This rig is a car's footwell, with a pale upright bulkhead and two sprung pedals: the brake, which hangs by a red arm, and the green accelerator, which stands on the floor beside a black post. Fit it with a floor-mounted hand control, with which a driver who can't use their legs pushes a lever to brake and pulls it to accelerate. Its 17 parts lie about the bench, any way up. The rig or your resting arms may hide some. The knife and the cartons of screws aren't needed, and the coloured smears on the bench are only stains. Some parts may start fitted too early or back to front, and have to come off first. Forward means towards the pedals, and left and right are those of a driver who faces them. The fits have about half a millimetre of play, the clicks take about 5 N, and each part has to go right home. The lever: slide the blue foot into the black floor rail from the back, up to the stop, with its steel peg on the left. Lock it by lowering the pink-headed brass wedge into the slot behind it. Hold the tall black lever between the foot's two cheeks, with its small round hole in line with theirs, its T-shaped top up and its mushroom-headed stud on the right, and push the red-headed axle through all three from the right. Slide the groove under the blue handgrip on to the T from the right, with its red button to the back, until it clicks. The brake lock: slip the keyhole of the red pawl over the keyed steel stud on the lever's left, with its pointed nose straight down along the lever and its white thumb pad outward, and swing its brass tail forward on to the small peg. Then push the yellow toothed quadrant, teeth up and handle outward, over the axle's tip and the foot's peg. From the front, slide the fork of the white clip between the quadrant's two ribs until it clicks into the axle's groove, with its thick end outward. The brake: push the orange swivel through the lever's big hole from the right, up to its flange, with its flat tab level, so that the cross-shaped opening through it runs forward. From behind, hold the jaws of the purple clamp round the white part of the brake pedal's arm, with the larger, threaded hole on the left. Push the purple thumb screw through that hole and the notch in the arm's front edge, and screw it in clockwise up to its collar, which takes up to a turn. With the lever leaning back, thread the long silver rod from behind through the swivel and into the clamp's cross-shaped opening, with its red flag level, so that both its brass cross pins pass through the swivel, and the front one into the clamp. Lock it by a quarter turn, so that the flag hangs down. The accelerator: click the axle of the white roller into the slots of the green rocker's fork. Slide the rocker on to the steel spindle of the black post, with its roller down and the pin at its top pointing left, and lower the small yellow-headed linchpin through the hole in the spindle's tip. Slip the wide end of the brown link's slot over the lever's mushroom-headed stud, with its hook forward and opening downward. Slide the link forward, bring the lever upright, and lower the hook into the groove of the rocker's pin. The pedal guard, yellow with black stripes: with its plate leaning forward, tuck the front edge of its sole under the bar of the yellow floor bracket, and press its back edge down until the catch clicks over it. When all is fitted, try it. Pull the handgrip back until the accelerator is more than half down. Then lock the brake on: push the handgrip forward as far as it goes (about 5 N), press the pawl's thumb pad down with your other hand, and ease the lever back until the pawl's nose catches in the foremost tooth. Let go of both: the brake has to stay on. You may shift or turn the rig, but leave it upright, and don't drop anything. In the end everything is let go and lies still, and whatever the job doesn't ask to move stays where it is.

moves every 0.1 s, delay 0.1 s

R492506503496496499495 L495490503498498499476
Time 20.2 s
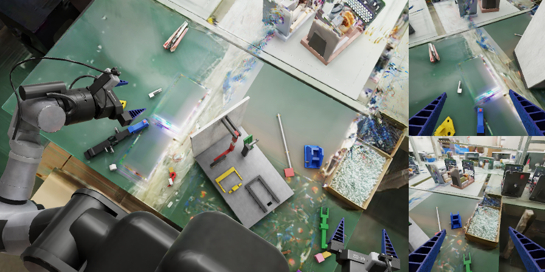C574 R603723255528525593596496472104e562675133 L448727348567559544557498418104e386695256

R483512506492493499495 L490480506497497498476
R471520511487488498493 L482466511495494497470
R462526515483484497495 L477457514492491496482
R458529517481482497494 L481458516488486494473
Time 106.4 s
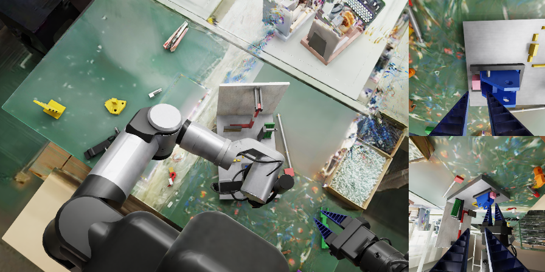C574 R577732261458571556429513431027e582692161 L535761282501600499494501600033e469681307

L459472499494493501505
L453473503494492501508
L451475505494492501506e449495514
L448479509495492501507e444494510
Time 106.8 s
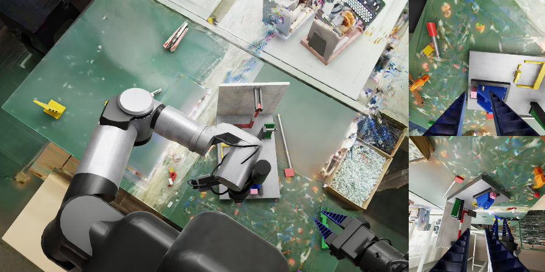C574 R577732261458571556429513431027e582692161 L516750284500600491482509598043e453677314

L448482510495491501505
L448486513496491501500
L448488515497492501500
L447492517497492502500
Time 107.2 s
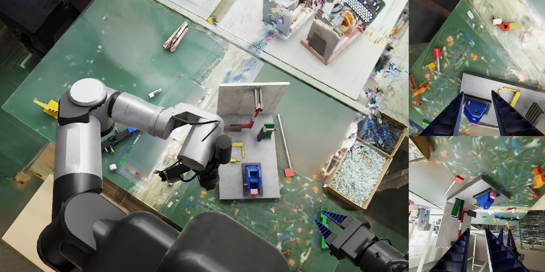C574 R577732261458571556429513431027e582692161 L494743291500599485469514594047e429671315

L448495519498492502500
L448499521499493502500
L448501522499493503500e454478480
L449503524500493504500e462479479
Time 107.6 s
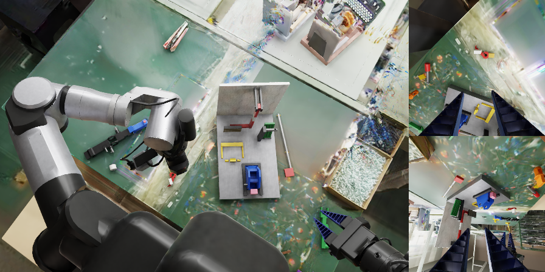C574 R577732261458571556429513431027e582692161 L473742300498599483460515590047e408660311

L451505525500494504500
L451508527501494504500
L451510529502494504500
L453512531502495505500
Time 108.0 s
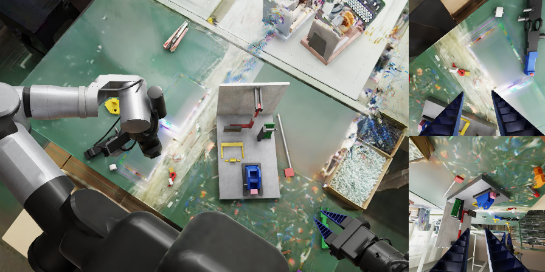C574 R577732261458571556429513431027e582692161 L453745313494599485452511587047e397652304

L455513532502496506500
L459515533502497506500
L462516534502497506500
L474517528501498505500e502520502
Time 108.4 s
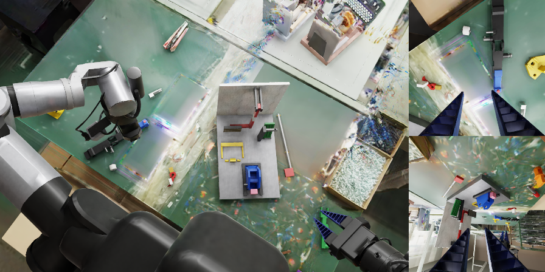C574 R577732261458571556429513431027e582692161 L436750327487598489449503586047e395651302

L482517523501499505500e504523503
L491515514
L494512508
L497512503
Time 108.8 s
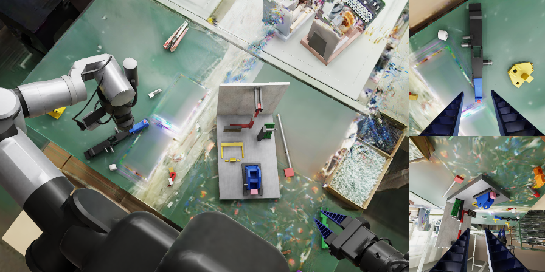C574 R577732261458571556429513431027e582692161 L431756335483598490448500585047e396657303

L498512500
L499507498
L500503499
hold
